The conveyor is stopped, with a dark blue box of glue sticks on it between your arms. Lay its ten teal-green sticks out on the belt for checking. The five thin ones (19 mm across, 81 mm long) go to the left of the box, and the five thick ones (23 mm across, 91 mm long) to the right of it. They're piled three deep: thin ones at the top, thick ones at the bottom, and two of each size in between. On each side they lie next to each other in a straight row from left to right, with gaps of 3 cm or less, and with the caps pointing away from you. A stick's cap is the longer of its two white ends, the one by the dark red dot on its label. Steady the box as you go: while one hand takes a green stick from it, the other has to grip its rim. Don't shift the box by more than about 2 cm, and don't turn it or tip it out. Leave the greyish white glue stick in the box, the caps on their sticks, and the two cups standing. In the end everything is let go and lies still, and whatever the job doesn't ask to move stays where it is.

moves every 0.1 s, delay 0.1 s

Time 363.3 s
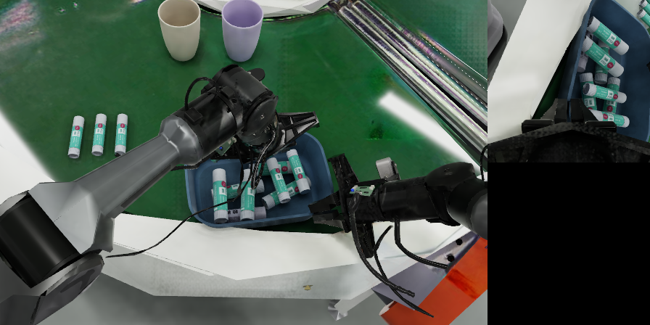C562 R533666317436575518465451580003 L517655337526594523408531476026

L503521497498499504500
L498510503501499503500
L496502505502499502500
L496499506503500502500
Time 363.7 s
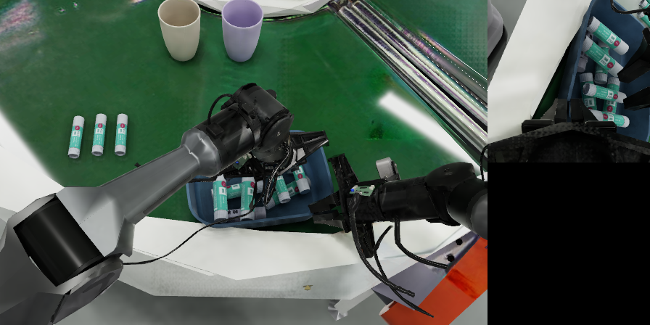C562 R533666317436575518465451580003 L520662334524595518408528474026

L496499506503500502500
L496499506503500502500
L495499506503499502500
L495499506503499502500
L495499506503500502500
L495499506503500502500
L495499506503500502500
L495499506503500502500
L495499506503500502500
L495500506503500502500
L495499506503500502500
L496499506503500502500
L495499506503500502500
L495499506503500502500
L495499506503500502500
L495499506503500502500
L495499506503500502500
L496499505503500502500
L497499504
L498500503
L498500502
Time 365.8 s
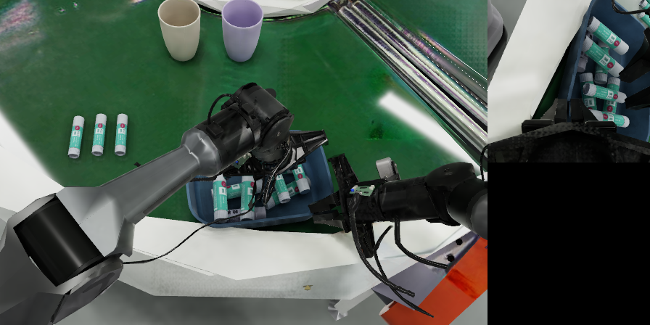C562 R533666317436575518465451580003 L520662334523595519407528474026

L498499502
L498508502499499502500
L498516502497499504500
L498517502497500505500
L497517501497500505500
L497515500498500504500
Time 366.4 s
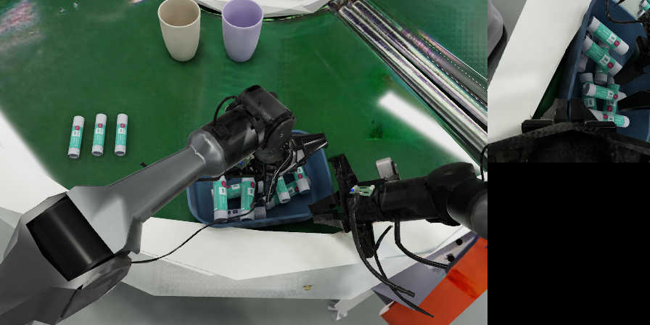C562 R533666317436575518465451580003 L520666335521596517407525474026

L498513500498500504500
L498511500498500503500
L497508500499499503500
L497507500
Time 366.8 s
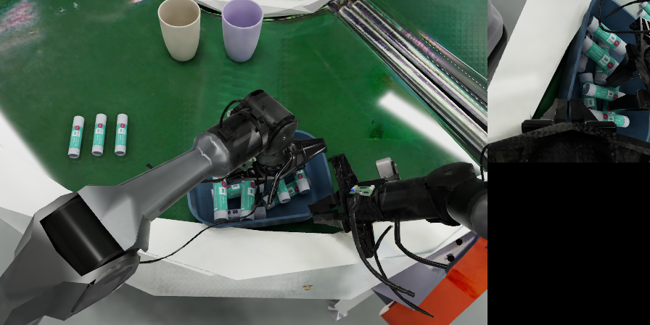C562 R533666317436575518465451580003 L520670335519597515406523473026

L498507500
L499509500
L499507500
L499505500
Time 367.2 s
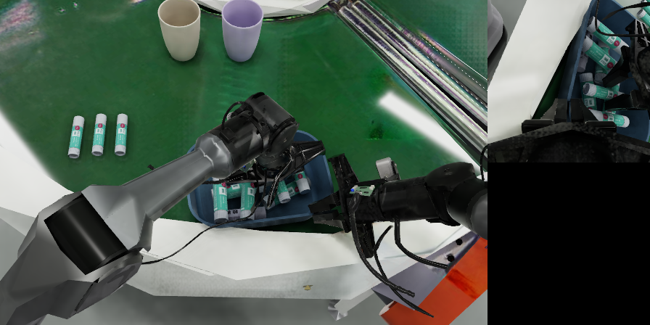C562 R533666317436575518465451580003 L520672335518597515406521473026

L499503500
L499502500
L499502500
L499502500
L499502500
L499502500
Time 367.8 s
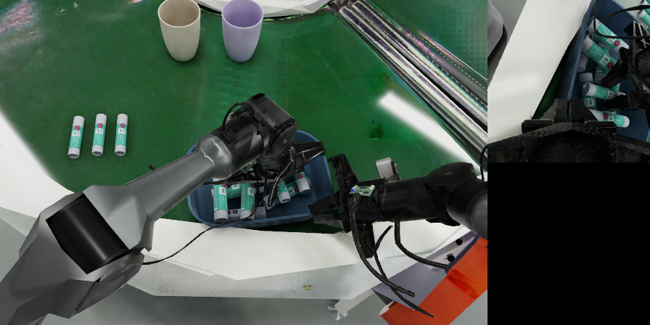C562 R533666317436575518465451580003 L520673335518597515406521472026

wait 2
L499501500500500501495
L499501500500500501495
L499501499500500501492
L499500500500500501492
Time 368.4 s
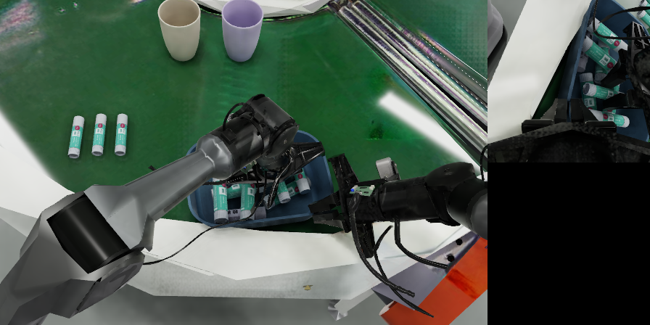C562 R533666317436575518465451580003 L520673335517597515406521472020

L499500500500500501492
L499500500500500501492
L499500499500500501495
L499500499500500501506
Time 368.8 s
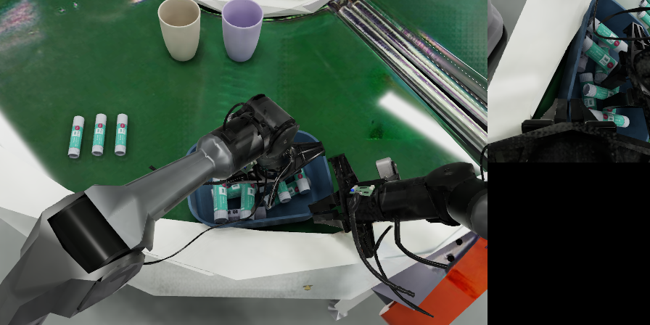C562 R533666317436575518465451580003 L520673335518597515406521472018

hold
hold
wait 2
L499483499502500498500
L500467500504501496500
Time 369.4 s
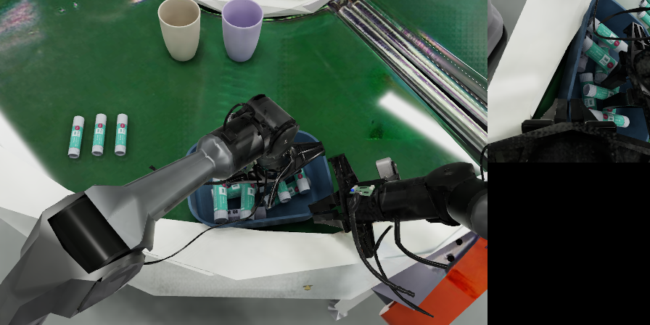C562 R533666317436575518465451580003 L520673335517597515406521472018

L487452509509502493500
L474443519514503490500
L453460533514505496500
L437479547512505503500
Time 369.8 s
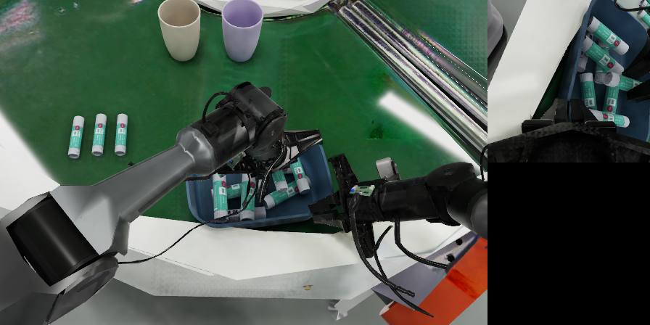C562 R533666317436575518465451580003 L516660337523595522407528477018

L425495549508506509500
L421501545506508511500
L419501539504509512500
L418500533504509512500
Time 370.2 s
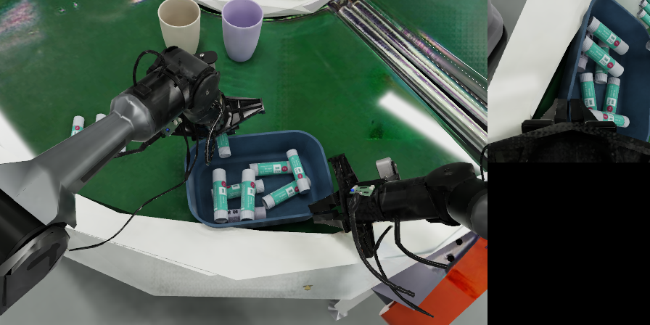C562 R533666317436575518465451580003 L492658351517595527404521485018

L419507526500509512500
L421514520497508513500
L442530512491507511500
L462545505486505510500
